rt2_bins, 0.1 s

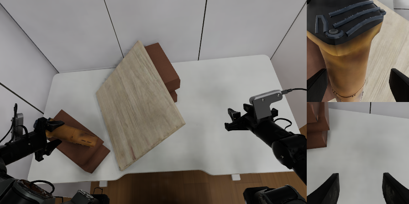R 276 -238 239, 77 21 -60, 24 -97 -2, 50. L 251 406 210, 59 -37 -72, 62 -36 70, 74. Camera -4 -1 859, 47 7 -88, -4 -99 -10

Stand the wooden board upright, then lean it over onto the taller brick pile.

0 128 128 128 128 128 128 127 127 132 139 136 125 135 63
